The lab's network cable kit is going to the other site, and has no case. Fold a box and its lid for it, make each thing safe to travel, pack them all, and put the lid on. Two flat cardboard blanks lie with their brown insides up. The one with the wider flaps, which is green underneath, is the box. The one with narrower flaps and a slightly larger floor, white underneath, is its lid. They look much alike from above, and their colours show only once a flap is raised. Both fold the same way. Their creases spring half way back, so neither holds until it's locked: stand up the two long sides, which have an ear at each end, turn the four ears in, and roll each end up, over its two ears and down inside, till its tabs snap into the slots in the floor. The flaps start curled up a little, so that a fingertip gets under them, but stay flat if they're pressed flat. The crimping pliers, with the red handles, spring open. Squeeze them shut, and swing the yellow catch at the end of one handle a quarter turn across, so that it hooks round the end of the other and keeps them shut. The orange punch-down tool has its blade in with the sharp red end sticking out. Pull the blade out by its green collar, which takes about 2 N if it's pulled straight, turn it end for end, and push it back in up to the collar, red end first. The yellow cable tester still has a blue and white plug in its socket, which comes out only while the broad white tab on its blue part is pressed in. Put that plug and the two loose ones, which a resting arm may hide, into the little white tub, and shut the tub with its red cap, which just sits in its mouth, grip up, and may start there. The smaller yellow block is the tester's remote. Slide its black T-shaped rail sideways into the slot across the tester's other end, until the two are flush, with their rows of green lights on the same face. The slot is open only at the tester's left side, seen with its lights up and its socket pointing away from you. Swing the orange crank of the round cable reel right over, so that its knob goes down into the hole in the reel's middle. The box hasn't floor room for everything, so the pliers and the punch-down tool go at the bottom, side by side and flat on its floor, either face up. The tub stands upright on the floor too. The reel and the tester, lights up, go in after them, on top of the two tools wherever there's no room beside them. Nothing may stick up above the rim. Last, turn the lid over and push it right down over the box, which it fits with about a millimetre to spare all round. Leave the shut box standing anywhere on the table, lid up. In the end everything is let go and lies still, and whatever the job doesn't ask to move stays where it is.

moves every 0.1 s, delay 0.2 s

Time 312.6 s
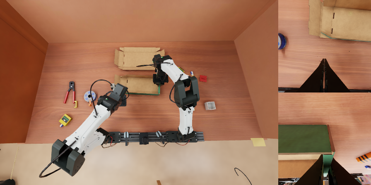C573 R540713327503598479600496495008 L472695296499594533600500504000

R494510491494493504492
R494510491494493504492
R494510491494493504492
R494510490495493504492
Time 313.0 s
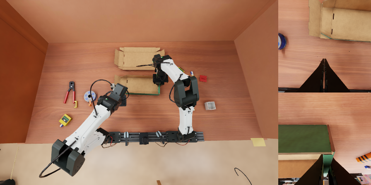C573 R540713327503598478600496495008 L472695297499594533600500504000

R493509490495493504492
R493509490495493504492
R494509490495493504492
R494509490495493504492
R494509490495493504492
R494509490495493504492
R494509490495493504492
R495509491495494503492
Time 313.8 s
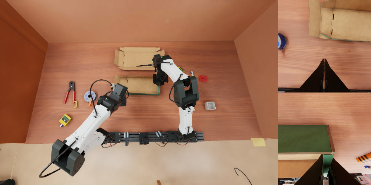C573 R540713327502598478600497496008 L472695297499594533600500504000

R496509491495495503492
R496509491495495503492
R496509491495495503492
R496509491495495503492
R496509491495495502492
R496509491495495502492
R496509491495495502492
R496509491495495503492
R496509491495495503492
R496509491495495503492 L500513507
R496509491495495502492 L499527513500501500500
R496509491495495502492 L497536509497502502500
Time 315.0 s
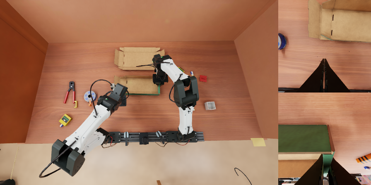C573 R540713327502598478600497497008 L472694298500594535600499504000

R496509491495495502492 L494546497493502504500
R496509491495495502492 L496544494494502504500
R496509491495495502492 L496544491494502503500
R496509491495495502492 L496545488493501503500
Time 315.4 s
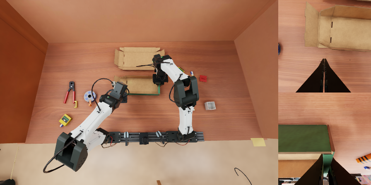C573 R540713327502598478600497497008 L473701305501592540600497504000

R496509491495495502492 L497531501494501502500
R496509491495495502492 L499516515496501501500
R496509491495495502492 L500505522
R496509491495495502492 L503499530
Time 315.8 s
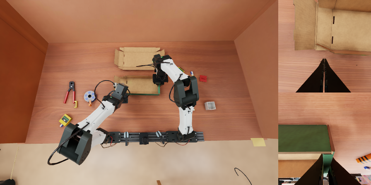C573 R540713327502598478600497497008 L472711306500593538600498504000

R496509491495495503492 L503501533500502500500
R496509491495495502492 L501505534
R496509491495495502492 L501506534
R496509491495495502492 L502486520
